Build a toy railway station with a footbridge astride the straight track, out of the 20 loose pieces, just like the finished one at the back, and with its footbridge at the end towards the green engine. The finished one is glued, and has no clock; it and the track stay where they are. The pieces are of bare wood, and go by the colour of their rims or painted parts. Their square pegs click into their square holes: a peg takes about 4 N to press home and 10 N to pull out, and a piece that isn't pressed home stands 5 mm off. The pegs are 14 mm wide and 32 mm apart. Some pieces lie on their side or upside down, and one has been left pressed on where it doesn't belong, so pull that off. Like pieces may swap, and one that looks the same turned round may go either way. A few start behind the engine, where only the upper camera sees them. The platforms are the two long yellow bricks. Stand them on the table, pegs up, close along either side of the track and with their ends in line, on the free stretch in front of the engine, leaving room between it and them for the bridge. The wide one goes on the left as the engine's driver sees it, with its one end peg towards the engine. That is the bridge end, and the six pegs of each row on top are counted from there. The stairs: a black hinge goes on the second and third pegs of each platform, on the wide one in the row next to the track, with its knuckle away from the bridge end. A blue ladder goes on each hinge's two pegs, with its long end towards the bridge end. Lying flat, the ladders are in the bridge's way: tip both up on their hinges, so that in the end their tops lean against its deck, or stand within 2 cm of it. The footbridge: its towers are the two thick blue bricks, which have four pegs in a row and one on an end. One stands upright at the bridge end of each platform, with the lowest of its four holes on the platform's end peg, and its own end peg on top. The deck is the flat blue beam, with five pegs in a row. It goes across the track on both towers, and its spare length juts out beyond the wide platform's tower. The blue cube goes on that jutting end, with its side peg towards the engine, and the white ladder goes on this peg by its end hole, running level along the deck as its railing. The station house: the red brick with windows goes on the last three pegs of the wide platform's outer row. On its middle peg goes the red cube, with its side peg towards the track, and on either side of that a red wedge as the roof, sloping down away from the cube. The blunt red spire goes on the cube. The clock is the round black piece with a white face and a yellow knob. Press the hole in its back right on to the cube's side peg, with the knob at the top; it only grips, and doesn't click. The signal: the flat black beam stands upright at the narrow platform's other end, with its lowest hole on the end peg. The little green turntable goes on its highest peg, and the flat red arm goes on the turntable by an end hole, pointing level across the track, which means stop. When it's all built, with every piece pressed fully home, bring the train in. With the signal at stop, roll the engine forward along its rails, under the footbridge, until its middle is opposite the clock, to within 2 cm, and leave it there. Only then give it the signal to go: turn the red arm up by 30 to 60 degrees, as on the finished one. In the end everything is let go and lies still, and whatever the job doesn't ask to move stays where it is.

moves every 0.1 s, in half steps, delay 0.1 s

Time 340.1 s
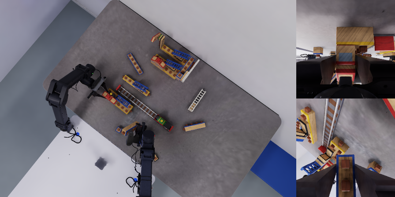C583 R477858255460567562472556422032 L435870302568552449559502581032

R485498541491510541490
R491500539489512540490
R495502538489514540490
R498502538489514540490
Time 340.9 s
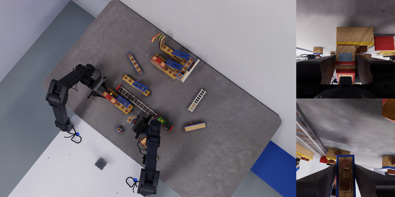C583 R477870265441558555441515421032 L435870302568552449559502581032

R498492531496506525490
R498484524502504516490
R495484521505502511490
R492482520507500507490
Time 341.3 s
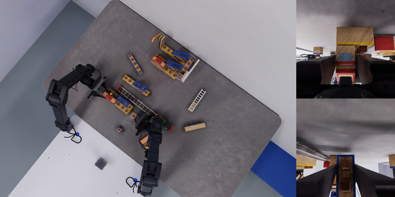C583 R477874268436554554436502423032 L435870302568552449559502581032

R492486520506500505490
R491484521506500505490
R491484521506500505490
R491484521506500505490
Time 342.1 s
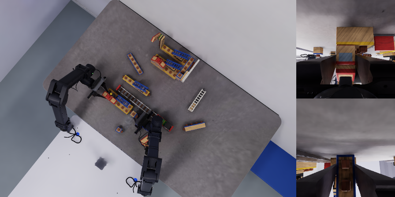C583 R475876270434551554436498424032 L435870302568552449559502581032

R498482511
R498482511
R500484510
R500486507
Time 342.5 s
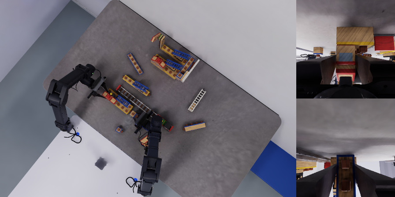C583 R475876271434551555436499423032 L435870302568552449559502581032

R501490504
R500494503
hold
hold
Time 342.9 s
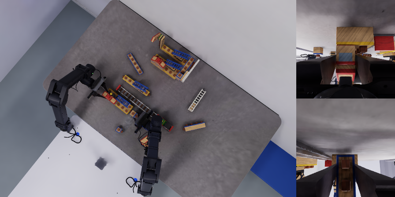C583 R475875272434551555436500424032 L435870302568552449559502581032

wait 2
R501506502500500503490 L497502500501500502490
R501510504498500504490 L497506500501502504490
R498512504 L497506500
R495512504 L496506498
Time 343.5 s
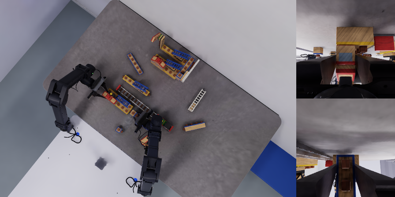C583 R475875273434550556435499424032 L435870302568552448559502581032

R492508503 L496506498
R491504504 L496506498
R492502503 L496506498
R494502502 L496506498
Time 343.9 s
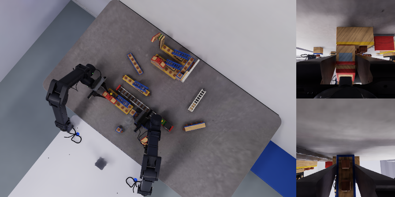C583 R474876274434550556435499424032 L435870302568552448559502580032

R494504502 L496506498
R495506504 L497504500
R491504504 L497504500
R489500505 L497504500
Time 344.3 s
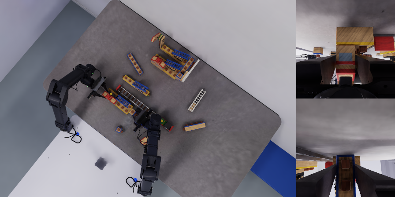C583 R474876274434550556435498424032 L435870302568552448559502580032

R489500505 L497504500
R489500505 L497504500
R489500505
R489500505
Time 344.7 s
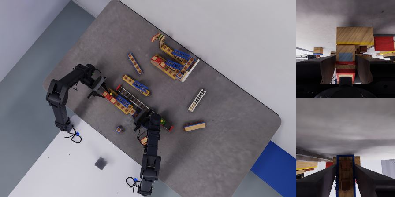C583 R474876274434551555435497424032 L435870302568552448559502581032

R491500504
R490500503
R491500501
R492500503
R492498503
R491500501
R491500501
R492498503
R492498503
R491500501
R491500501
R496500498
R501502494
R501502494
R504500492
R506500491
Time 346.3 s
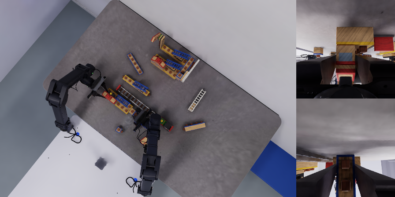C583 R473876274434550556435498424032 L435870302568552449559503581032

R506502491
R506502491
R506502491
R506502491
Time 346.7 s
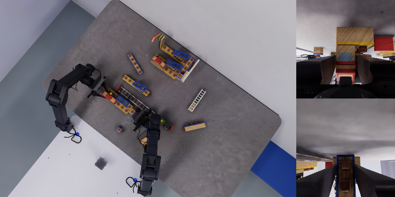C583 R473876274434550556435499424032 L435870302568552449559503581032

R506502491
R505502494
R502502496
R500502497
